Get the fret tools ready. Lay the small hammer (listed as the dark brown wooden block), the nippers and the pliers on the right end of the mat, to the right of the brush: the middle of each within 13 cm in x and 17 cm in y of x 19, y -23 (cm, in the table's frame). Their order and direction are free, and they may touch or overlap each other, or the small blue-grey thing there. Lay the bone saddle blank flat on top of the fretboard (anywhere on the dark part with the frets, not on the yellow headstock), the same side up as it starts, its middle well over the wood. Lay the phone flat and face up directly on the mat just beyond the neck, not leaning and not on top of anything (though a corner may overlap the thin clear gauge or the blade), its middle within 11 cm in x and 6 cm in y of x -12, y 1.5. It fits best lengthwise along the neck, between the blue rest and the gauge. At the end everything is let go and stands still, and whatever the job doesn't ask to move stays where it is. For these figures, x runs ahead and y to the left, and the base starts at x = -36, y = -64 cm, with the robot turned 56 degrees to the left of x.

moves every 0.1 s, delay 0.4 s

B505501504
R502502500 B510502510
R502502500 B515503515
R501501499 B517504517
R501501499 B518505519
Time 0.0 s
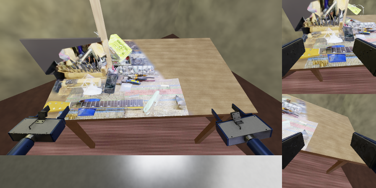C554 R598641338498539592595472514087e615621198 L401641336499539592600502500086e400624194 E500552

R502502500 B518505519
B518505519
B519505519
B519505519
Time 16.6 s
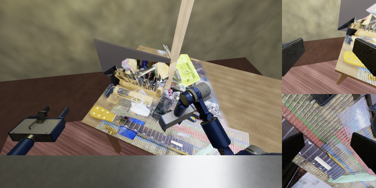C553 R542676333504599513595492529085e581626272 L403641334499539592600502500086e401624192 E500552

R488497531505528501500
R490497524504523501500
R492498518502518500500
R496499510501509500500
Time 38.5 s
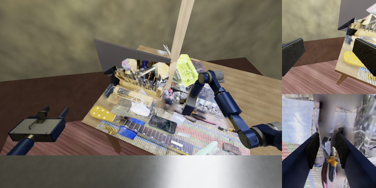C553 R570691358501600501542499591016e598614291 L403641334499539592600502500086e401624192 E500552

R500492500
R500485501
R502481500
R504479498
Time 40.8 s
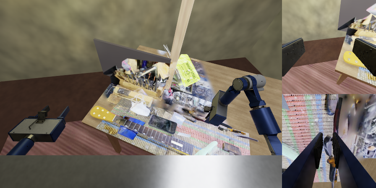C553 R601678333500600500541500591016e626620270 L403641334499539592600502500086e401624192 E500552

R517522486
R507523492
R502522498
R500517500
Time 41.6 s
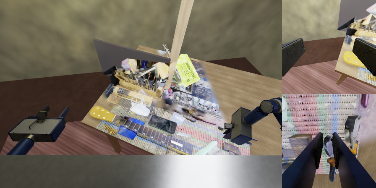C553 R620689318500600500541500591016e640620250 L403641334499539592600502500086e401624192 E500552

hold
hold
hold
R500489500
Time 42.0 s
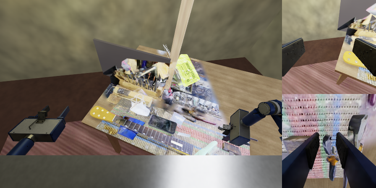C553 R620690318500600500540500592029e640620250 L403641334499539592600502500086e401624192 E500552

R500479500
R502472501500500499540
R504467500500500499540
R510465500500500500535
R515465499500500500517
R514470499500500500505
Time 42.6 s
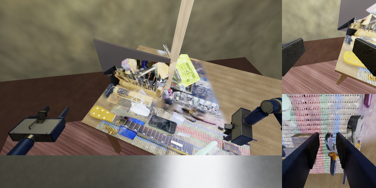C553 R620683317501600499540500592051e642619251 L403641334499539592600502500086e401624192 E500552

R512476500
R506488500
R501497500
hold
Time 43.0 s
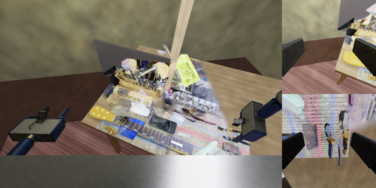C553 R625669317501600499540500592085e646615254 L403641334499539592600502500086e401624192 E500552

hold
hold
hold
hold
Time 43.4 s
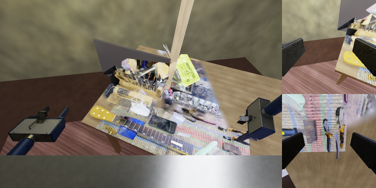C553 R627666317501600500540500592085e648613255 L403641334499539592600502500086e401624192 E500552

hold
hold
hold
hold
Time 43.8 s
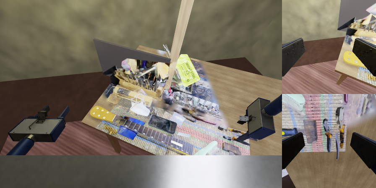C553 R627666317501600500540500592085e648613255 L403641334499539592600502500086e401624192 E500552

hold
hold
hold
hold
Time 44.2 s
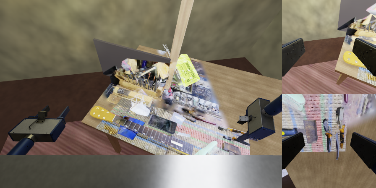C553 R627666317501600500540500592085e648613255 L403641334499539592600502500086e401624192 E500552

done
